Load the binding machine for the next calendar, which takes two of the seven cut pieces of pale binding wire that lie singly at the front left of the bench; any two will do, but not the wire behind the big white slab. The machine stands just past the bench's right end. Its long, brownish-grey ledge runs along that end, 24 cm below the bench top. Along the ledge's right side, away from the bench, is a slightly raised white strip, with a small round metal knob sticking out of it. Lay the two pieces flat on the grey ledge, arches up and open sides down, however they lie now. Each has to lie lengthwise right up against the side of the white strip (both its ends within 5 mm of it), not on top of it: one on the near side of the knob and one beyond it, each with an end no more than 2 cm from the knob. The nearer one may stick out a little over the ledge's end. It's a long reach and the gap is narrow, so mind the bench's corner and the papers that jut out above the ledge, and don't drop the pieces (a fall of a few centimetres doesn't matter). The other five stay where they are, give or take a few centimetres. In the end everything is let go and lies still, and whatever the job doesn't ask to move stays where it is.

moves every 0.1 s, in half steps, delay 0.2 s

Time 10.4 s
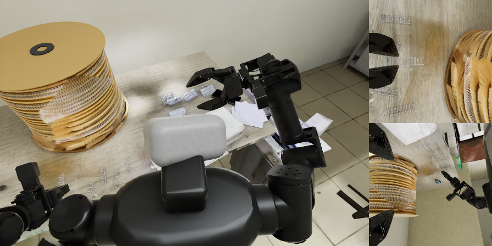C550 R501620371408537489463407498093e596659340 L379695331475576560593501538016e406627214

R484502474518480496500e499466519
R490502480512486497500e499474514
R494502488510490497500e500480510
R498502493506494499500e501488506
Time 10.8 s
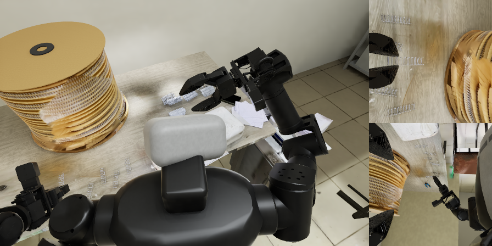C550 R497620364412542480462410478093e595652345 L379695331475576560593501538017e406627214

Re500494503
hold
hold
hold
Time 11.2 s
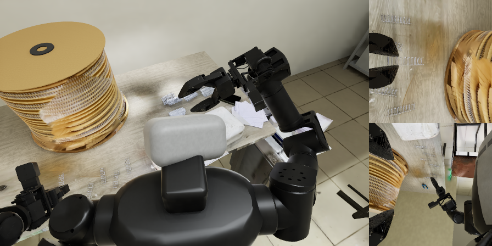C550 R496620363413544478462411474093e596649346 L379695331475576560593501538017e406627214

hold
L508504503502500497490e503506500
L530510517508502486490e499522502
L562516538511504471490e494544508
L592516557516506457490e487564518
L621508576523510448490e487578525
L647494587528516438490e487590535
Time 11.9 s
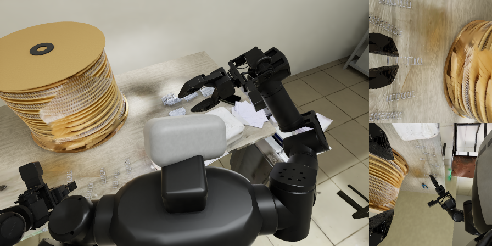C550 R496620363413544478462411474093e596649346 L388697336487575565592485535017e406633216

L668470593529520430490e483600550
L680444592530526425490e481604563
L687416587531532424490e481602577
L685390573530536425490e482596589
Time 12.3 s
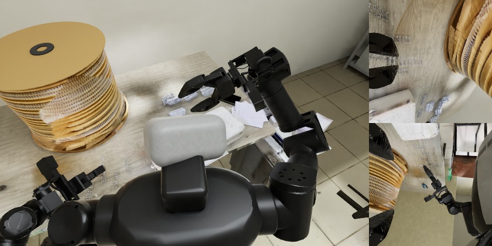C550 R496620363413544478462411474093e596649346 L420693354527558577578440517017e403650224

L677370553529540427490e482586599
L660360532526542430490e483574604
L638358514520544435490e485562608
L618362497518544441490e484548610
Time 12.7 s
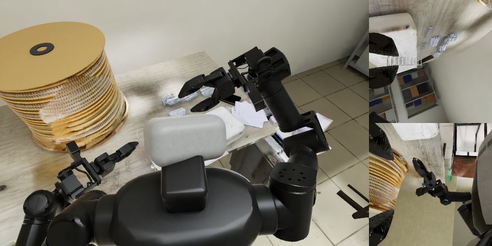C550 R496620363413544478462411474093e596649346 L456669366568515572536408485017e399668241

L598374485515542449490e486534604
L580390479509540457490e488524598
L561406478506536465490e490514589
L546424481504532471490e491506577
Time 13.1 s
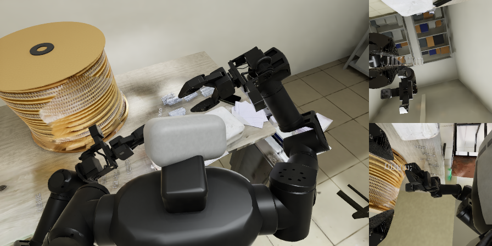C550 R496620363413544478462411474093e596649346 L479641365585476548489405471017e396677262

L533444485502526477490e492502561
L524462488501518486490e495500544
L513480492500510493490e497498525
L506492499e499500512
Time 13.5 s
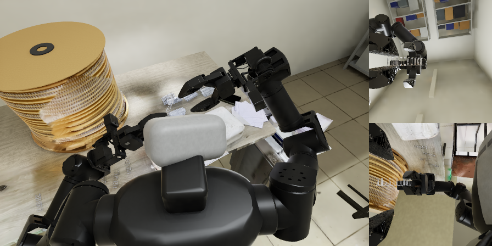C550 R496620363413544478462411474093e596649346 L487626361586458529465410473017e394679276

hold
hold
hold
hold
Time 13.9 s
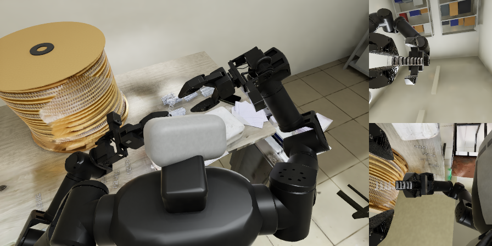C550 R496620363413544478462411474093e596649346 L488624361586456527462411474017e394679278

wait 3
R500500500500500500460 L509498494
R500500500500500500460 L519496491
R500500500500500500460 L526494484
R500500500500500500466 L528494486
R500500500500500500481e510488500 L522494487
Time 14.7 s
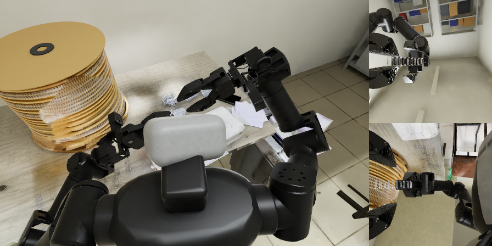C550 R496620363413544478462411474063e596649346 L490624360586456527462411474017e395680278

R500500500500500500490e510486500 L519492487
L521492488
R498500499500500500472 L514494491
R498500499500500500472 L506496492
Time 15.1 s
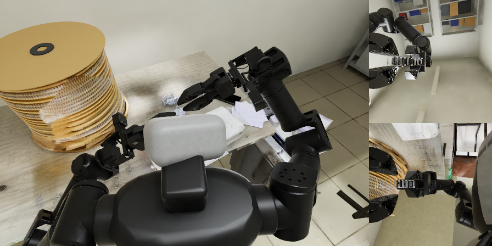C550 R496620363413544478462411474037e597648346 L494623359586456527462411474017e397681278

R500500500500500500479 L501498496
R498498499500500500492
R498498499500500500493
R498500499500500500493 L502502497
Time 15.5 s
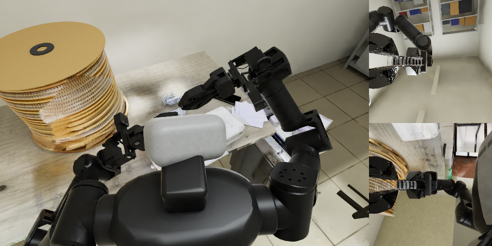C550 R496620363413544478462411474017e597648346 L496622358585455527462411474016e397682278

L502502497500500500521
L502502497500500500521
L501500498500502500517
L500498500500502500507
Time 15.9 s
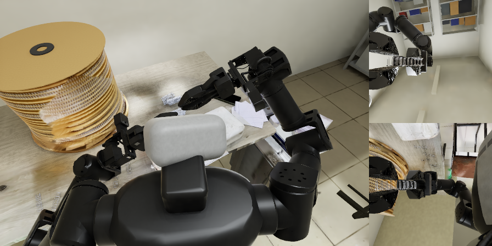C550 R496620363413544478462411474017e597648346 L496622357585456527462411474024e397682278

hold
hold
hold
hold
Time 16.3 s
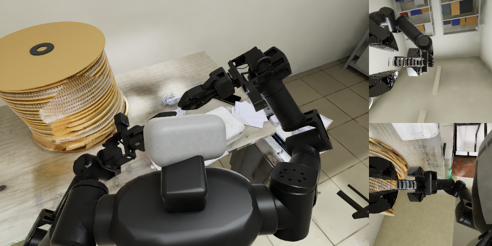C550 R496620363413544478462411474017e597648345 L496622357586456526462411474036e397681278

R509496501 L491504496
R516492502 L481510489
R518492503 L478512489
R518484503 L479506492
R518478503 L480498490
R518474503 L481496489
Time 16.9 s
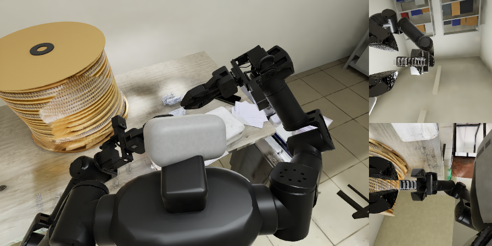C550 R498619363413544478462411474017e598647345 L493624355586456526462411475036e396680275

R515478503e517474497 L482494487
R513482502e517474497 L485496489
R515454503 L484468488
R516422502 L480440483
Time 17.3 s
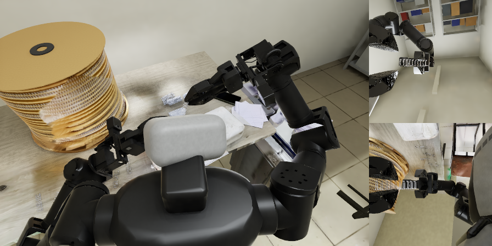C550 R501615363413544478462411474017e600644345 L490623354586456526462411475036e394679272

R512442501 L488458486
R504480501 L498488493
hold
hold
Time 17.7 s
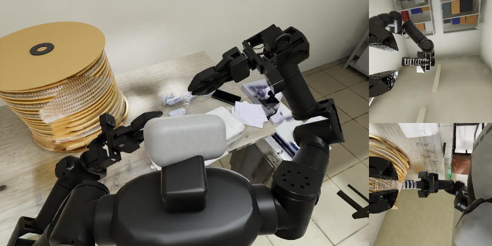C550 R504605363413544478462411474017e601637347 L486616352586456526462411475036e391675272

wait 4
R500502503497500500490e498504499
R501504513493506502490e500514497
R504508528485514504490e501526491
R511514540479520505490e503540485
R515520553474526508490e505550479
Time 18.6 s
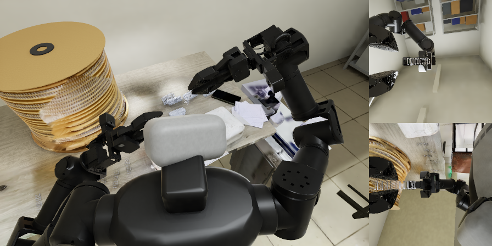C550 R504605366412543479462410479017e601639346 L487616351586456526462411474036e391675272

R523528567469532509490e507560470
R537540582461540509490e508566461
R552550592457546511490e509572450
R570566598453552513490e512574439
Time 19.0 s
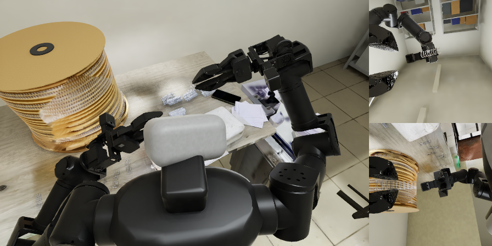C550 R508610378407535491464407506017e602648341 L487616351586456526462411474036e391675272

R591584603449556512490e513574428
R615602601447562511490e513570421
R638618593445566512490e514564409
R661636578444570509490e515556402
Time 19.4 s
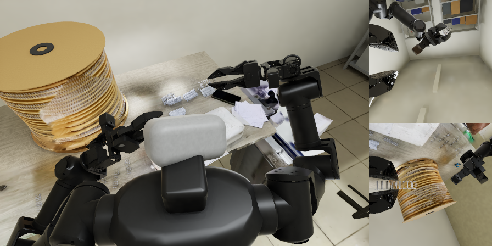C550 R524624399406529516482414549017e604662329 L487616351586456526462411474036e391675272

R684650557445574507490e515546395
R699654529446574505490e516536390
R713658500449574502490e515524392
R718650469451574499490e513514393
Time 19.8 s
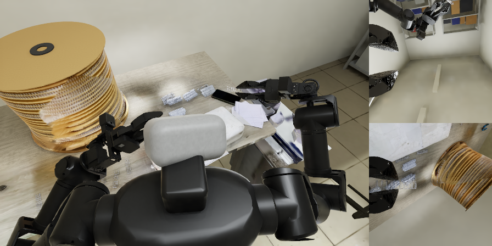C550 R558652415421537549521441578017e607673310 L487616351586456526462411474036e391675272

R717634440455572497490e512504395
R708614419460568493490e512496402
R693594405466562492490e510488411
R669572401471556492490e508484421
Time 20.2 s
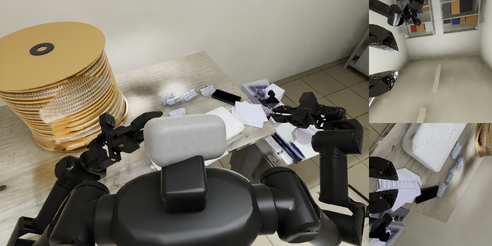C550 R602682408453558567562468572017e610675289 L487616351586456526462411474036e391675272

R646554401475548490490e507482433
R615534413481538491490e505484446
R583520434488528493490e503486462
R549510459492516494490e502492477
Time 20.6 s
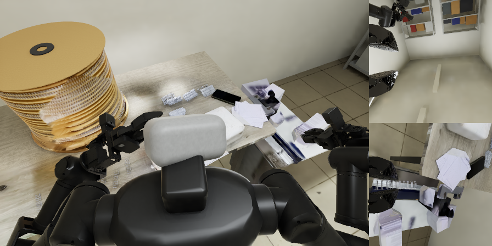C550 R635696389482573566584476549017e612673275 L487616351586456526462411474036e391675272

R520502483497506498490e501496491
R504500495
hold
hold
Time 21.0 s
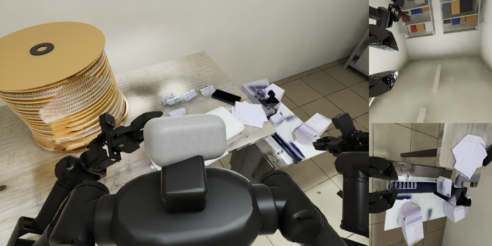C550 R643698382491576564588476542017e612671271 L487616351586456526462411474036e391675272

hold
R502506504e500500500
R504528515500500497490e499502504
R504562528499498494490e499506509
R501592540499496494490e496508512
R497616545499498494490e495510516
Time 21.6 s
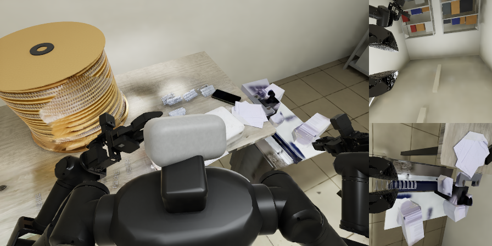C550 R644701384492576564587474541017e612672271 L487616351586456526462411474036e391675272

R490634545499498494490e493512520
R481646540500498493490e492512521
R478650533502498494490e492512521
R475650521502498494490e492512521
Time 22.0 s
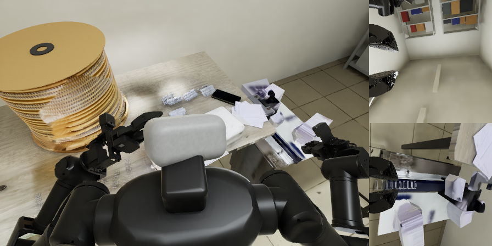C550 R644725394496576565585468542017e611674274 L487616351586456526462411474036e391675272

R477640508501502491490e493510520
R476628495503502490490e494510515
R481608489503500492490e492508514
R487588483502502494490e493506512
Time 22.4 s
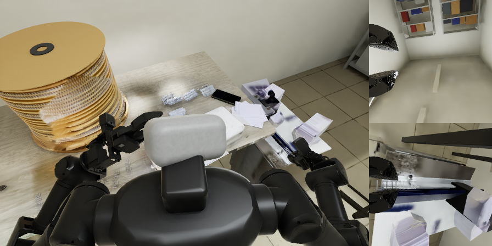C550 R640752398501573568583461540017e609676278 L487616351586456526462411474036e391675272

R493562485502502494490e496504509
R494536491e498502506
R498514496e500500503
hold
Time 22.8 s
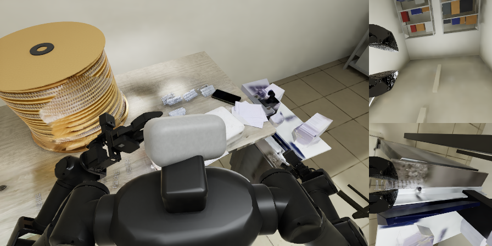C550 R637768396505571570582457538017e608677280 L487616351586456526462411474036e391675272

hold
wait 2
R503500502
R503502502501502498490
R503504502
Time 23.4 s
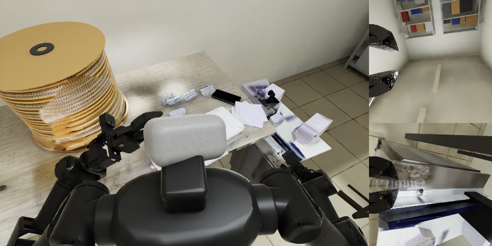C550 R637769396505571570581457539017e608677281 L487616351586456526462411474036e391675272

R500504503
R503504502
R503504502
R502506501
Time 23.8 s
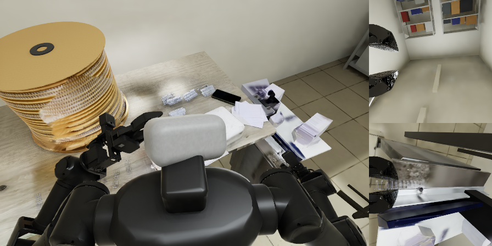C550 R638769396506571570582456537017e608678281 L487616351586456526462411474036e391675272

R502504501
R502506501
R502506501
R502506501
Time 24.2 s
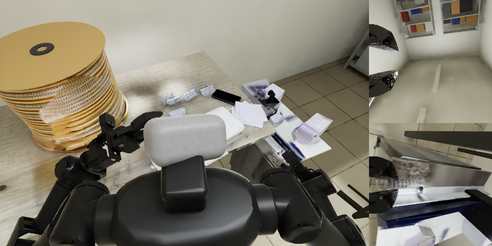C550 R639770397506571570582456537017e607678282 L487616351586456526462411474036e391675272

R502504501
R500506500
R498506499
R498508499
